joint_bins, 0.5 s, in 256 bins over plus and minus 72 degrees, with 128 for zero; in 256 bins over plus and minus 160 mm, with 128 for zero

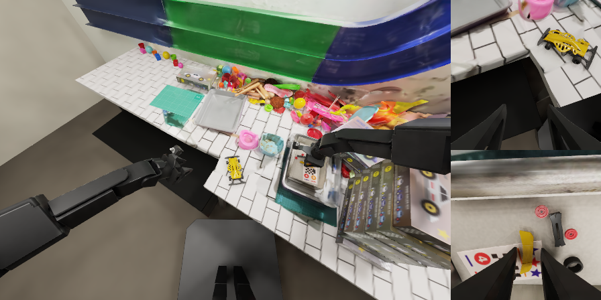R joints -58 44 109 -60 -55 27 35, 516 -359 22, 0 0 -100, 89 -46 0, 28. L joints 10 -51 -50 100 40 -8 -24, 453 190 111, 46 -54 -70, -75 -66 1, 47. Torso joints 20. Base. Camera 222 28 645, 50 1 -87, 1 -100 0

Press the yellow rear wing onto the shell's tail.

128 128 128 128 129 128 127 0 128 128 128 128 128 128 128 123 128 128 128 128
